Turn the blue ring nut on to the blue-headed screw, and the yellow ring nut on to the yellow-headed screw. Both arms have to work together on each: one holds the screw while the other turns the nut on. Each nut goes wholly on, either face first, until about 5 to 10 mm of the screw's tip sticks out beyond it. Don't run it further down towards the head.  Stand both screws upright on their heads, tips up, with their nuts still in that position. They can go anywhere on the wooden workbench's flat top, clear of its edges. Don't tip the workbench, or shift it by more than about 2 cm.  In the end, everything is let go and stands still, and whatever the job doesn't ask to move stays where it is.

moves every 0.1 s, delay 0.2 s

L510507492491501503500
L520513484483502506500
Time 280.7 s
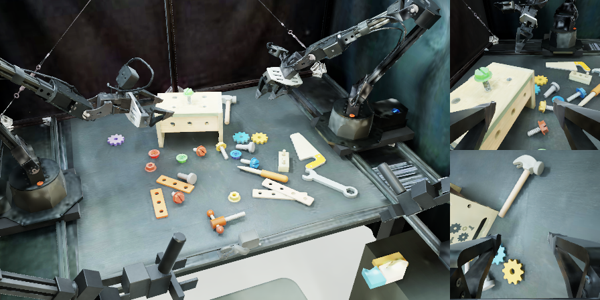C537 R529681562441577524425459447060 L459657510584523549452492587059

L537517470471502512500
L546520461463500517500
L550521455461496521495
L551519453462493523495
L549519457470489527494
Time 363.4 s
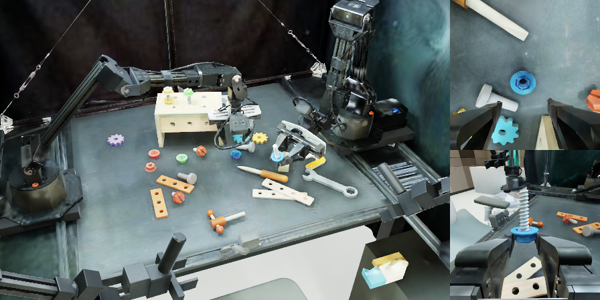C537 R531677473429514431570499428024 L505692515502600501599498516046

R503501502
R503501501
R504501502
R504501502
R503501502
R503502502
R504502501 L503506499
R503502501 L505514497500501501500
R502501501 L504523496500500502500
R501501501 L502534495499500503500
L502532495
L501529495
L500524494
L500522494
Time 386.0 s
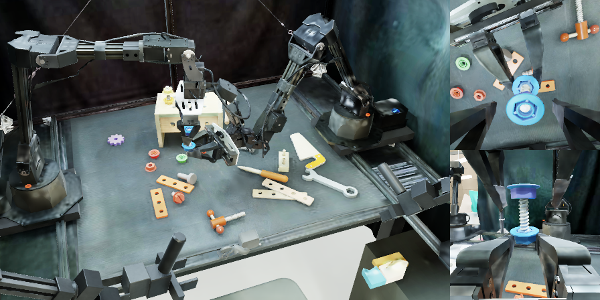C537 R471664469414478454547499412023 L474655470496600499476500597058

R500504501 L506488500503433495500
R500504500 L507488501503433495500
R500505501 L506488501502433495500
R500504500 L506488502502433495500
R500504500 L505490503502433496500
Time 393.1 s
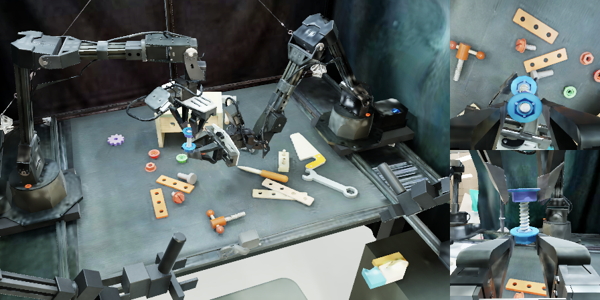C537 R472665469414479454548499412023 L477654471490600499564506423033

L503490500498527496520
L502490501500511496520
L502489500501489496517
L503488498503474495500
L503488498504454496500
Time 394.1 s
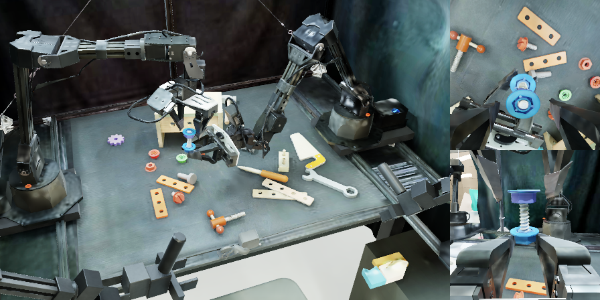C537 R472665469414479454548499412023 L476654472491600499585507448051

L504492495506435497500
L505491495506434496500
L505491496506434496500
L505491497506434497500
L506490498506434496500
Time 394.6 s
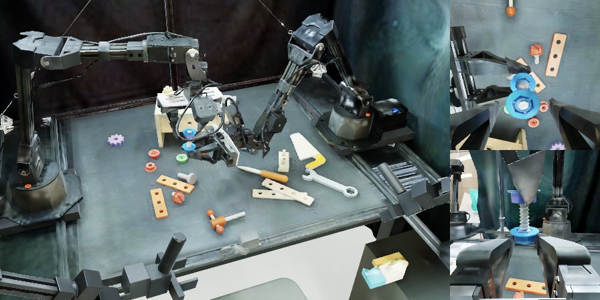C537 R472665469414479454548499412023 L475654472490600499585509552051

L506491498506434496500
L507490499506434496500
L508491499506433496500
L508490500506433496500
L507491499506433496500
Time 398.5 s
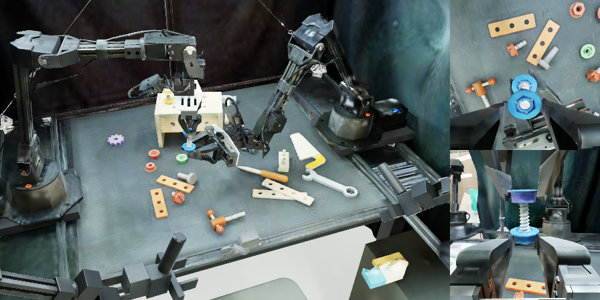C537 R472665469414479454548499412023 L477654471492600499506499400033

L505494500497545497490
L504494499496558497490
L504493499496565496490
L503493499496566497490
L503493499496566497490
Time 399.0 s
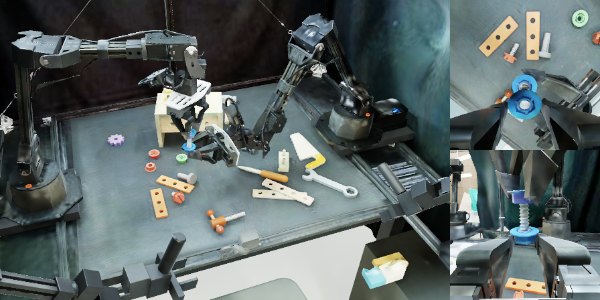C537 R472665470414480454547498412023 L477654470492600499446495416033

L503492499496566496490
L503493498496566496490
L503493498496566497490
L503493498496567497490
L504494499496567496490
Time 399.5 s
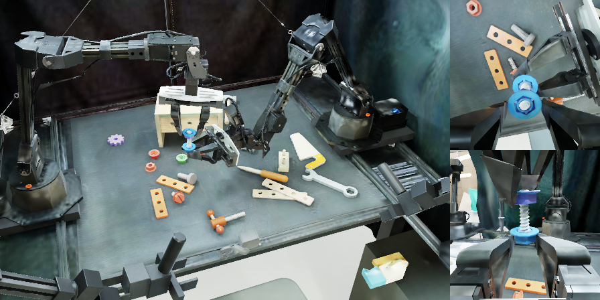C537 R472665470414480454547498412023 L476655470492600499401492509033

L505493500496566496490
L505494500496566496490
L504492500496566496490
L503491499496567495490
L503491500496567495490
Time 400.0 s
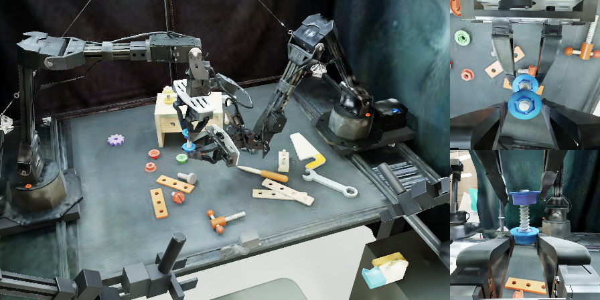C537 R472665470414480454547499412023 L475655470491600498462498592033

L504491500496567495490
L504491499496566495490
L504491498496566495490
L505491498496567495490
L505491498496567495490
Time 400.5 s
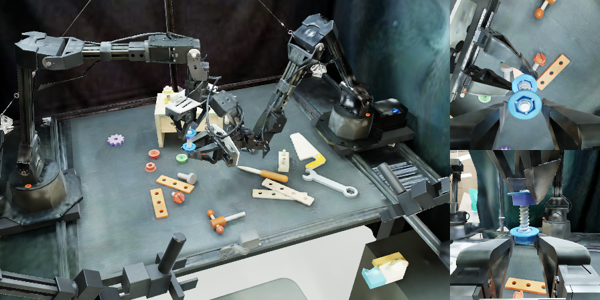C537 R472665470414480454547499412023 L475655471491600498564507577033

L505491499496566496490
L504492500496565496490
L504491500496565496490
L504491498495566496490
L503491498495566496490
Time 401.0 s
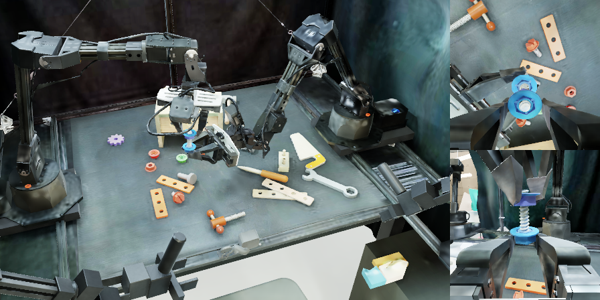C537 R472665470414479454548499412023 L476655472491600499597508478033

L503491498495566496490
L502492498496556496490
L503493498497547496490
L502492499498527497519
L502492500500511497519
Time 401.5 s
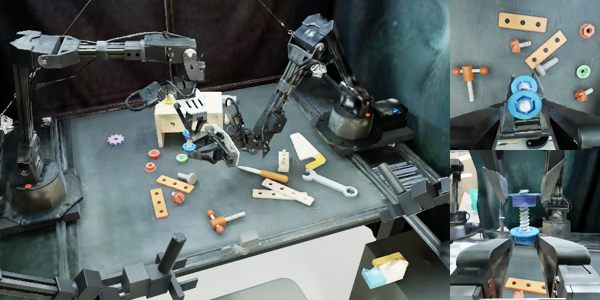C537 R472665470414480454548499412023 L477655471492600499532502405033

L502491499501489497516
L502491497502474496500
L503491498504454497500
L503491498505441497500
L504492497505436497500
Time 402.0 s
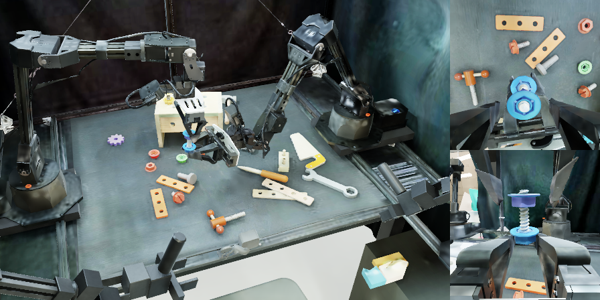C537 R472665470414480454548499412023 L477655472492600499539502408050

L504493497505435497500
L504493497505435497500
L504492497505435497500
L505491496505435497500
L505491495505434497500
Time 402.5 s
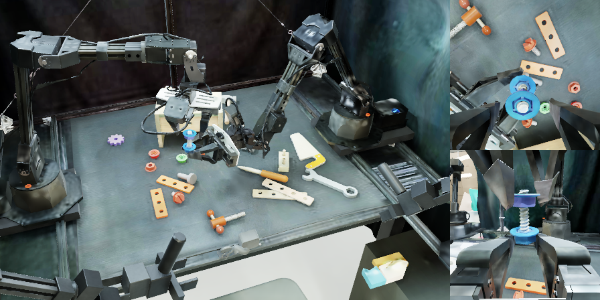C537 R472665470414479454548499412023 L475656472491600499599509489050

L506491496506434496500
L505491497506434496500
L506491497506434496500
L507491497506434496500
L507490498506434496500
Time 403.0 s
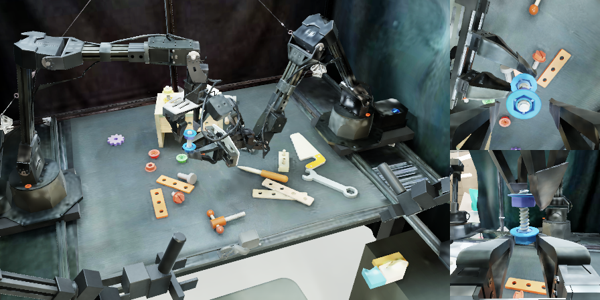C537 R472665470414479454548499412023 L474656471491600499555506583050

L508491499506434496500
L508491499506433496500
L507490500506433496500
L507489500506433496500
L506488500507433496500
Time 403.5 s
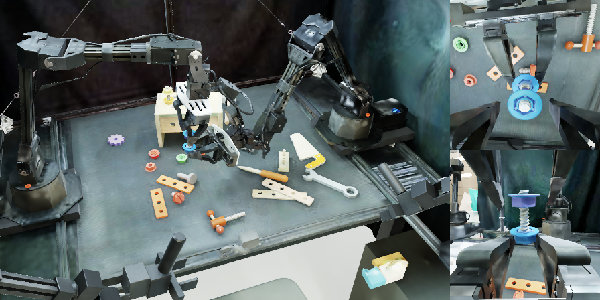C537 R472665470414479454548499412023 L475656470491600498453497588050

L506489501507433496500
L507488502507433495500
L506489502507434495500
L504489503506434496500
L503490502505446496500
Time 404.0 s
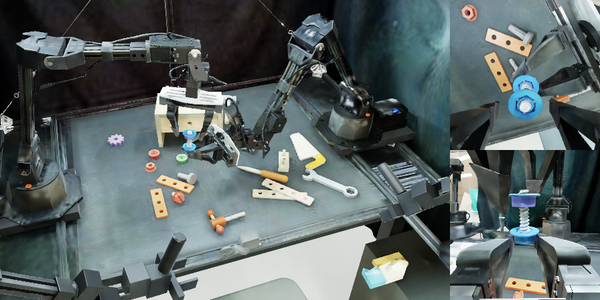C537 R472665469414479454548499412023 L476656469491600499400491498050

L503490502504459496500
L503490501502478496500
L502490500501491497500
L502490501501497497500
L502491501501499496500
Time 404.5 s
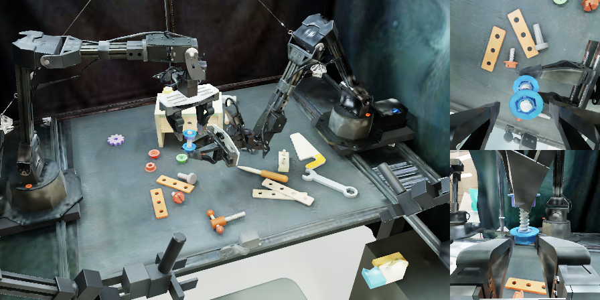C537 R472665469414480454548499412023 L477655470492600499423493437050

L503491501501499496500
L503490501501499496500
L502490501501499496500
L503490501501499496500
L503490501501499496500
L502490501501499496500
L503490501501499496500
L503490501501499496500
L502490501501499496500
L503490501501499496500
L502490501501499496500
L502490501501499496500
L502490501501499496500
L503492501502487497500
L503492500503476497500
L503493500504457498500
L503493500505443498500
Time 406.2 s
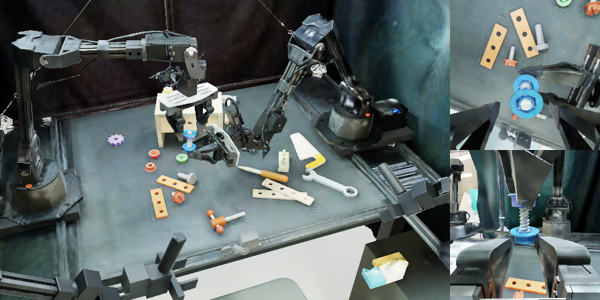C537 R472665469414480454548499412023 L477655470493600498430494429050

L502493500505445498484
L502493501504452498484
L502494499503472498460
L502494498502488498463
L501495498501497498467
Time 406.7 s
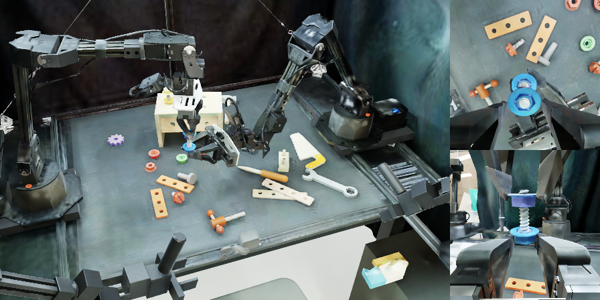C537 R472665470414480454547499412023 L478654471493600499500499400035

L501495497501500498467
L503495499500513498467
L504497500499526499490
L504497499497546498490
L504498499496559498490
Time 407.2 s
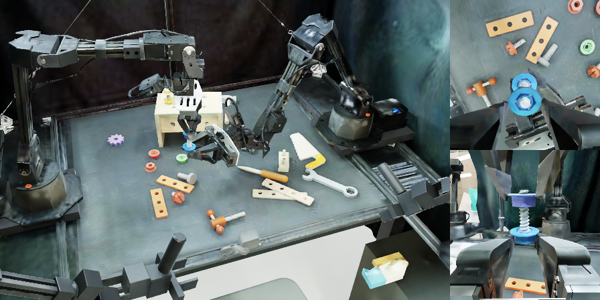C537 R472665470414480454547499412023 L478654471493600499497499400033

L503497500496565498490
L502497500496565499490
L502497500496566498490
L502497500497566498490
L503497500496566498490
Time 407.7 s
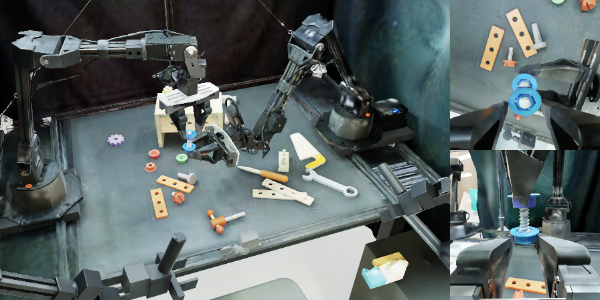C537 R472665470414480454547499412023 L477654470493600499416494446033

L503498499496567498490
L504497499496567497490
L503497500497567497490
L504497500497567497490
L505498500496567497490
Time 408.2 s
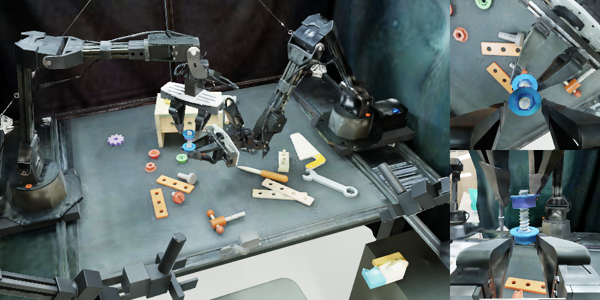C537 R472665470414480454547499412023 L476655470493600498414495550033

L504496501496566497490
R500499499500500500478 L503495500496567497490
L503495500497567497490
L504495499497567497490
L505495499496567496490
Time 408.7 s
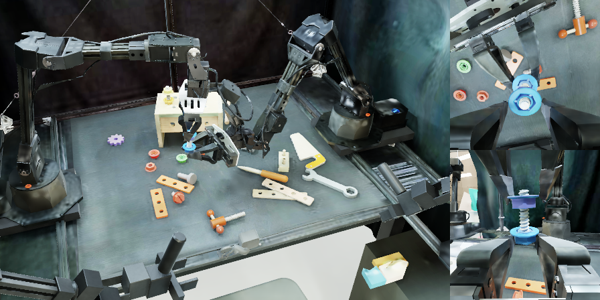C537 R472665470414480454547499412022 L475655471493600498504502600033

L505495499496567497490
L505495498496567497490
L505495498496567497490
L505495499495566497490
L504495500495566497490
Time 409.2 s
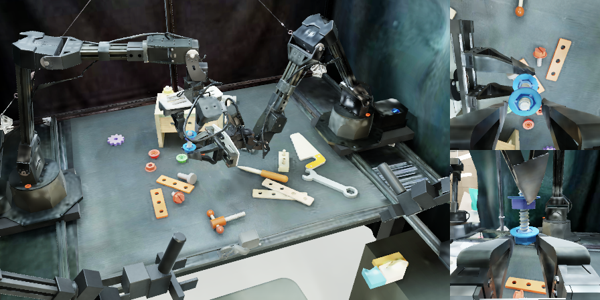C537 R472665469414480454547499412022 L476655472492600499590507543033

L504495499496566496490
L503495499495566497490
L503495499495566497490
L502495498496566498490
L502495498496556498490
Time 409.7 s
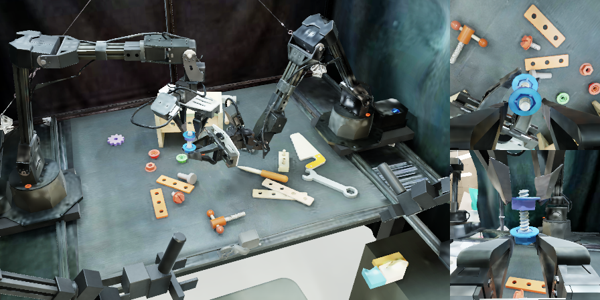C537 R472665469414480454548499412022 L477655472493600499579505439033

L502496499497548498490
L501496499498528498490
L501496499499512498490
L502496499500503498490
L501496500
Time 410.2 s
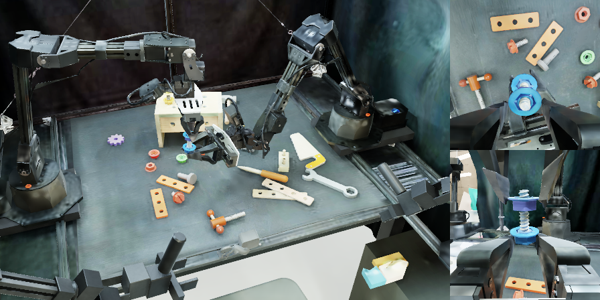C537 R472665469414480454547499412022 L478655471493600500517501402033

L501496500
L501496500
L501495500
L501495500
L501496500
L501496500
L501495500
L501496500
L501496500
L501496500
L501496500
L501496500
L501497500
L500498499
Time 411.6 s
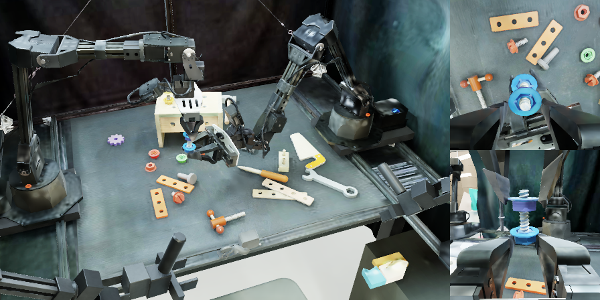C537 R472665469414480454547499412022 L478655471494600500516501401033

L500498499
R500502500500500500526
R501503498500500499526
R501503499500500499520
R501503498
R501503499 L502497500
R501503498 L504494500
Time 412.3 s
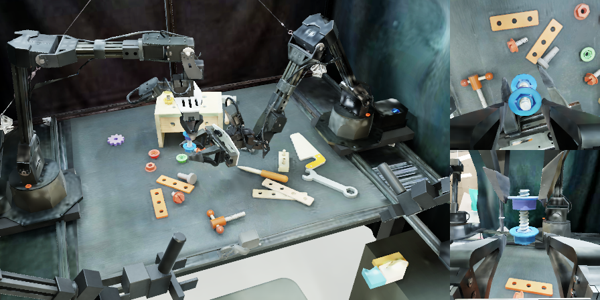C537 R472665469414480454547499412046 L478655471494600500516500401033

R503500500501500498500 L505485505500499500490
R506499501502500497500 L507478511500497499490
R518502508507500488500 L508481529500491499490
R530507513511500479500 L508485545501486498490
R537509518514500474507 L509492558501482497490
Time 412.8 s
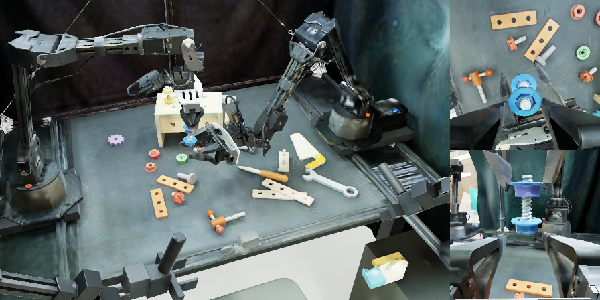C537 R472664470413482454547499412046 L478649473495600500518500402033

R540512521515500472507 L509496563501480497490
R531512516512500479500 L509499564501481497490
R521513511508500486500 L510501563501481497490
R511512506504500492500 L510502563501482497490
R506512503503500495500 L509504563502483497490
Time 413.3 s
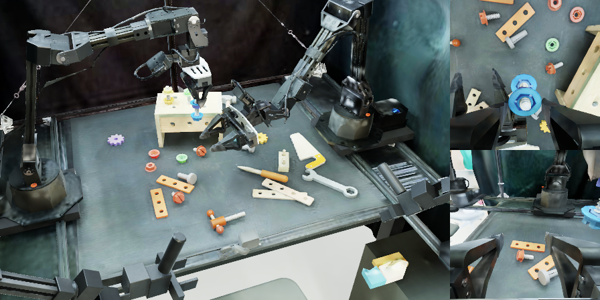C537 R485664476413518454547498412052 L481646498499600500542500409033

R502509501502500498500 L509505563502484496490
R501507501 L508506563502484496490
R501507500 L507507559502485496490
R501507501 L507509554502487497490
R501507500 L507510543502490497490
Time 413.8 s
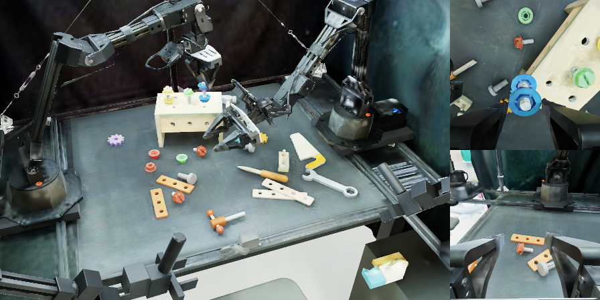C537 R487665477414522454547499412052 L484649525503600502563500422033

R501507500 L506511533501492498490
R501507500 L505510523501494498490
R501507500 L503508516501496498490
R501507500 L503503509501497498490
R501507500 L502500506
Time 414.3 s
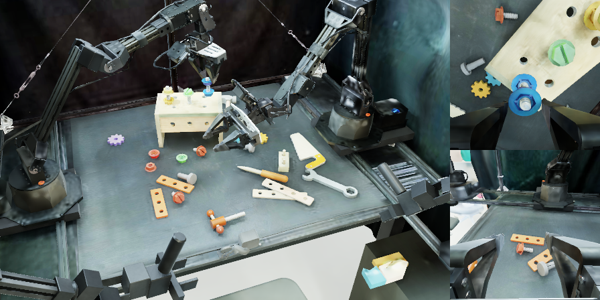C537 R487665477414522454547499412052 L486654540505600504572499430033

R501507500 L501501502
R501507500 L501502501500499500490
R501507500 L500501500
R502507500
R502506500
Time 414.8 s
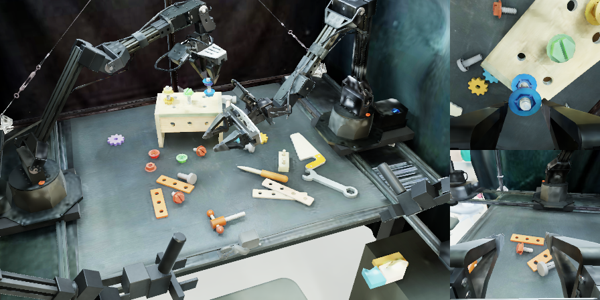C537 R487665477414522454547499412052 L486655542506600505572499431033

R502505500
R501504500 L501499501
R501504500
R501504500 L501498501
R501504500
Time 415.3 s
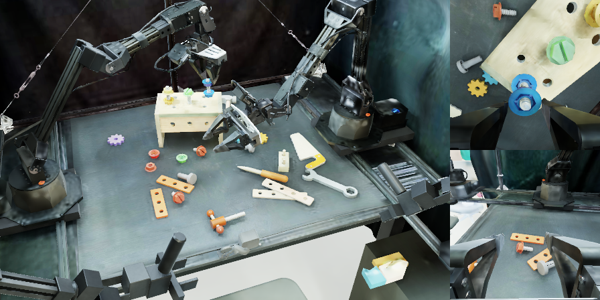C537 R487666477414523454547499412052 L486655542505600504573499431033

R501503500
R501503500
R501503500
R501503500
R501504500
R501503500
R501503500
R501502500
hold
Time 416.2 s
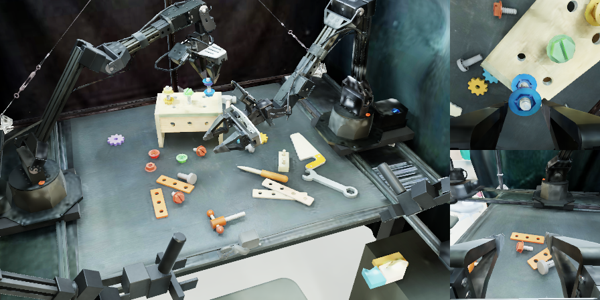C537 R487666477414523454547499412052 L486655542506600505573499431033

hold
L500501500
L499503499
L499509499
L499514499
L498511499
L497508498
L498504498
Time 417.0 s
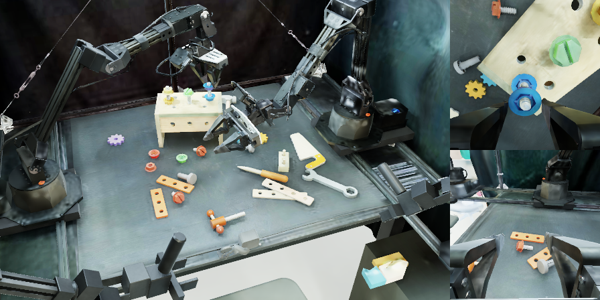C537 R487666477414523454547499412052 L486660542505600504573499432033

L498503498
L497501498
L498501498
L498502498500500500514
L497502498500500500514
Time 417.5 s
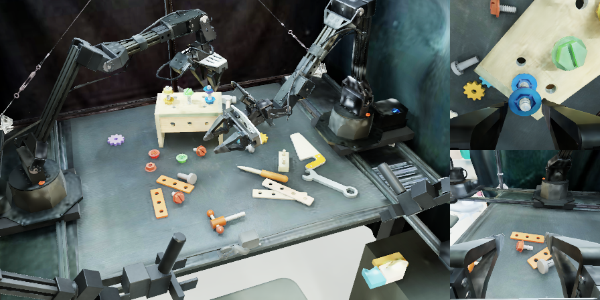C537 R487666477414523454547499412052 L487662542506600505573499432033

L497502498500500501512
L498498498
L498496498
L499496498
L499496498
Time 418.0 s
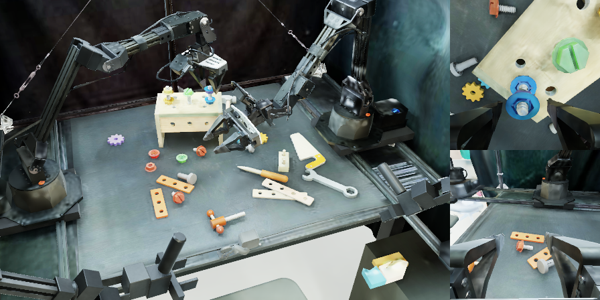C537 R487666477414523454547499412052 L486663542506600505573499432046

L499497498
L499496498
L500497499
L500496500
L501485499
L501474500
L493465493
L485461487
L475463479500501500507
L468467473500501499507
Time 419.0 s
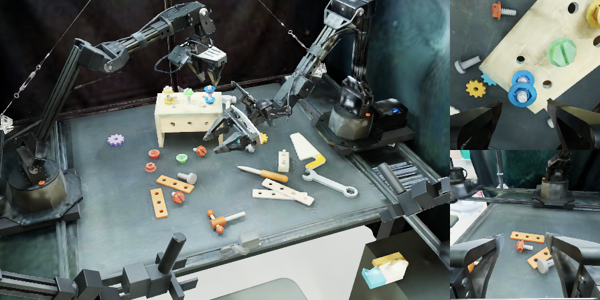C537 R487666477414523454547499412052 L485656541505600504573499432046

L472481477
L480490482
L489497490
L494499494
L497499497
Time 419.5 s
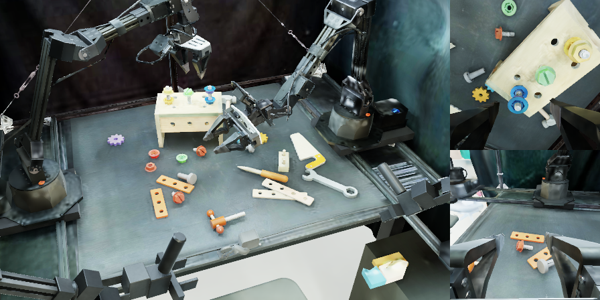C537 R487666477414523454547499412052 L475645534506600505573499432052

L499499498
L499498498
L499498498
L499498498
L499498498
L499498499
L499498498
L499498498
L499498498
L499498498
L499499498
L499499499
L499498499
L499499499
hold
hold
L499498499
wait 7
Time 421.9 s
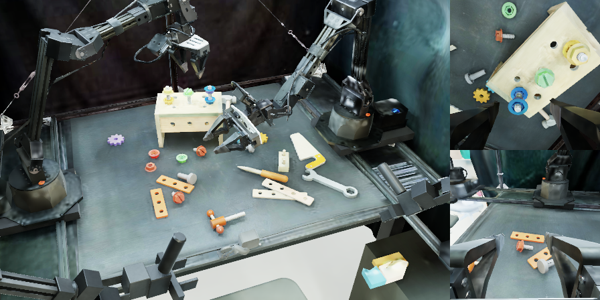C537 R487666477414523454547499412052 L474645533506600505573499432052

hold
hold
hold
hold
hold
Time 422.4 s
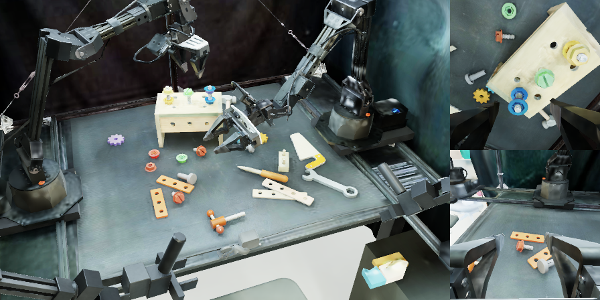C537 R487666477414523454547499412052 L474645533506600504573499431052

done
